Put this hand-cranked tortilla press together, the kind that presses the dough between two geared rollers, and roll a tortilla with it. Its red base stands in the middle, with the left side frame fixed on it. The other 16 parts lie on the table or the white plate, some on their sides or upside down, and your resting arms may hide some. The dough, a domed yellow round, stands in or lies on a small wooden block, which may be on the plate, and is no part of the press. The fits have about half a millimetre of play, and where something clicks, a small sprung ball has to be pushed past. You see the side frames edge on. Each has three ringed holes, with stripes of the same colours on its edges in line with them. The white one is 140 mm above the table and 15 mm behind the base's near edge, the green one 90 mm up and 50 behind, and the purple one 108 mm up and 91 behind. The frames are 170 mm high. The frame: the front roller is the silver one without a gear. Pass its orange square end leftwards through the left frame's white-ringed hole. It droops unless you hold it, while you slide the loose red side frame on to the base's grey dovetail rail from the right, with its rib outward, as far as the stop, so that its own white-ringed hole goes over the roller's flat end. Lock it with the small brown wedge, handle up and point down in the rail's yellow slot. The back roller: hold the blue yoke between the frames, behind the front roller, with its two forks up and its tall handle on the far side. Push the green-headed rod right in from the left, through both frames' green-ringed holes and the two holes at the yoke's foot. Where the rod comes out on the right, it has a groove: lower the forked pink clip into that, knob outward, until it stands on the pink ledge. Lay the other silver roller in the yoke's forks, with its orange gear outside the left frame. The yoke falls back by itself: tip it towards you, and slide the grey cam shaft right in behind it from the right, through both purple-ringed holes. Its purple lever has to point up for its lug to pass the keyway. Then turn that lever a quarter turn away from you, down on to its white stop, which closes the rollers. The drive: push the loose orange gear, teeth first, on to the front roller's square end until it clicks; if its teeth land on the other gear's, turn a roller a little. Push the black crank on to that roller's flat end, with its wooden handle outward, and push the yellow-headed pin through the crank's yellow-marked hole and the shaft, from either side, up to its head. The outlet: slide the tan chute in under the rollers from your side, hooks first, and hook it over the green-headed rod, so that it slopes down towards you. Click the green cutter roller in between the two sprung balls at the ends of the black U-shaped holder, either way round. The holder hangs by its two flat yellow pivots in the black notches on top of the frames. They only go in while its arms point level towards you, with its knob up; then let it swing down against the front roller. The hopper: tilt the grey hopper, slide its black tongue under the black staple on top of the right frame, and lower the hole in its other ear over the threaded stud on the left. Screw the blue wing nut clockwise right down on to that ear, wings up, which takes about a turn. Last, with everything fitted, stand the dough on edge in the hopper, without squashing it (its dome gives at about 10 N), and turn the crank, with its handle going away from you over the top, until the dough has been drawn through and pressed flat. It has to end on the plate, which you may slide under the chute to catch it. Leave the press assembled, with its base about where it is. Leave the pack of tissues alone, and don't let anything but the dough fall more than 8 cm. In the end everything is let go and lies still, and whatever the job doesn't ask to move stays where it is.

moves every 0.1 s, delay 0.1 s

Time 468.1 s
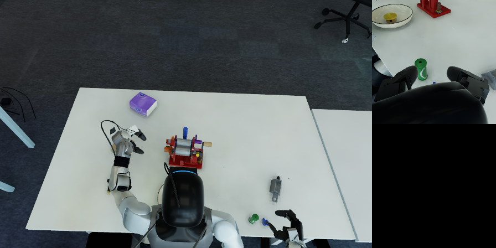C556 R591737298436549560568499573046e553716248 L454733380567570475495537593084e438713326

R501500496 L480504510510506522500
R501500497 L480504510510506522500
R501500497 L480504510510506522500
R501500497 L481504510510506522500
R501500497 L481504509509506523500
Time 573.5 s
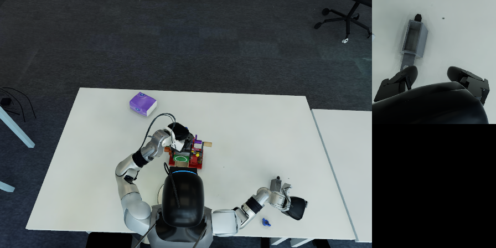C556 R617748320518586547598490481047e556736298 L499709363514596477581502559016e447702334

L501499502
L501499502
L501499502
L501499502
hold
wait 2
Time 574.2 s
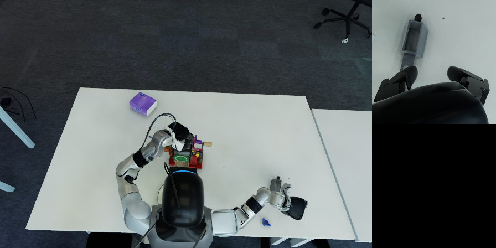C556 R617748320518586547598490481047e556736298 L499709363514597478580502560016e447702335

hold
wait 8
R488496504499492497496
R477492508498485495500
R469486514498479492500
R468481519499478491500
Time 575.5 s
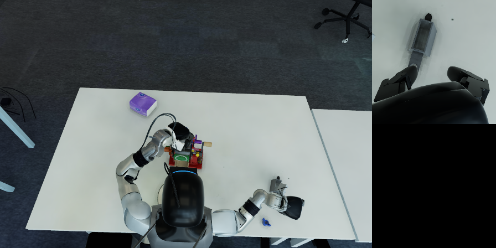C556 R610746323515587548599484498047e553738294 L499709363514597478580502560016e447702335

R468479522500478490500
R468479523500479490500
R479486516501486493500
R479487515501487493500
R476485518501486492500
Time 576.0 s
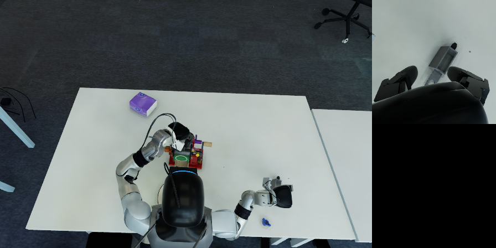C556 R600740330513585551594473521047e549740290 L499709363514597478580502560016e447702335

R480487515501488493500
R478487516501487492500
R475486518502486492500
R479488515502489493500
R478487516502488492500
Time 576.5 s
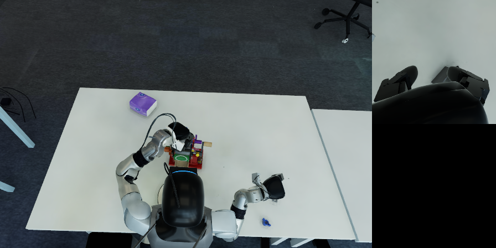C556 R589733339511582556583461541047e547741290 L499709363514597478580502560016e447702335

R475486518503486491500
R478488515503488492500
R476489515504488492500
R473488517504487491500
R478490514503489493500e500500499
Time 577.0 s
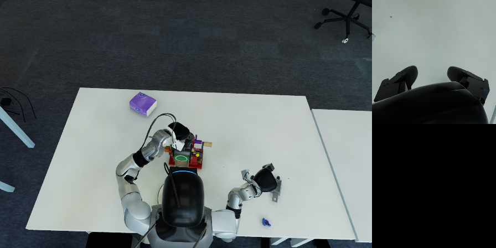C556 R579728347510578561567449554047e546741290 L499709363514597478580502560016e447702335

R476490514504488492500e501500498
R472488515506486491500
R477491512505489494500
R474492512506487494500
R470491513507485493500
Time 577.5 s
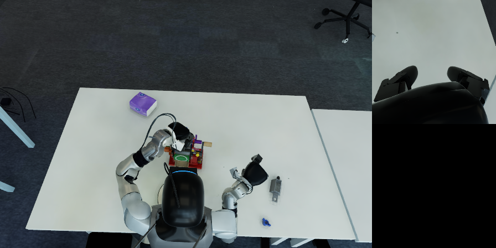C556 R571723351510573567552439559047e546741289 L499709363514597478580502560016e447702335

R461490514508482491500
R459490513509481491500
R458491509510481491500
R458492507510481492500
R457492504511481493500
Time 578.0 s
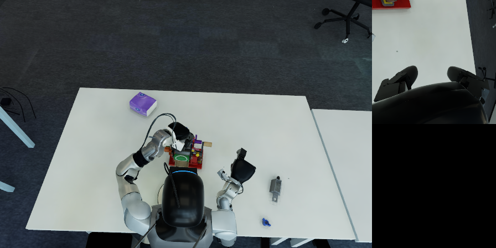C556 R553719357500562578522424561047e544742285 L499709363514597478580502560016e447702335

R457492502512481494500
R456493498512480495500
R456493496512480496500
R456494492513479497500
R457494490513479499500
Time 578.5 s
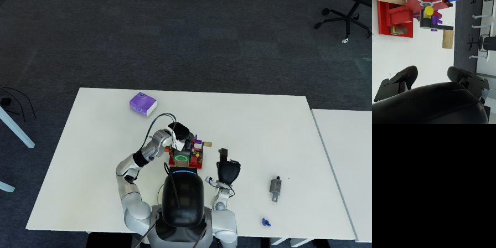C556 R535717356482549585497413549047e544741280 L499709363514597478580502560016e447702335

R471496493508486500500
R472496492508487502500
R469497490509485503500
R476499491507488503500
R477499491506488505500e494500493
